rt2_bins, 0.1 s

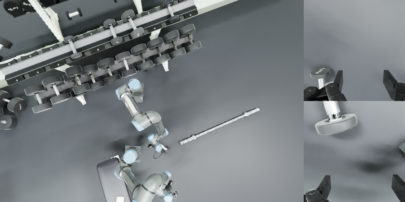R -197 233 210, 23 -17 -96, 73 68 6, 88. L -388 653 381, -10 -14 -98, 58 80 -17, 62. Camera -195 158 2266, 1 -21 -98, -100 -3 0

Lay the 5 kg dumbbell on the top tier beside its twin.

0 113 134 121 131 135 133 0 128 128 128 128 128 128 75
